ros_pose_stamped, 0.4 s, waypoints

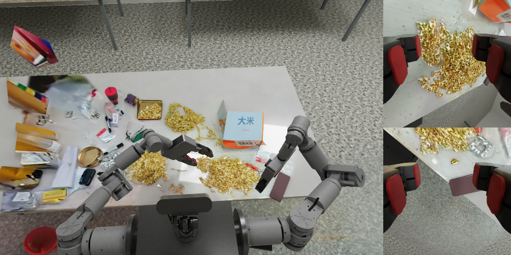R 300 -444 149, -1 -2 -100, 65 -76 1, 106. L 501 -111 67, 7 -62 -78, 7 -78 62, 106. Camera -147 -10 1380, 56 -3 -83, -6 -100 0
right_pose: {position: {x: 0.2999, y: -0.4438, z: 0.1494}, orientation: {x: 0.938, y: 0.347, z: -0.008, w: 0.008}}
right_gripper: {position: 0.1060}
left_pose: {position: {x: 0.5005, y: -0.1112, z: 0.0666}, orientation: {x: 0.943, y: 0.045, z: 0.024, w: 0.328}}
left_gripper: {position: 0.1060}

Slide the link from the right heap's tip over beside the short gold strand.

right_pose: {position: {x: 0.2999, y: -0.4438, z: 0.1494}, orientation: {x: 0.938, y: 0.347, z: -0.008, w: 0.007}}
left_pose: {position: {x: 0.4872, y: -0.1262, z: 0.0571}, orientation: {x: 0.943, y: 0.044, z: 0.021, w: 0.328}}
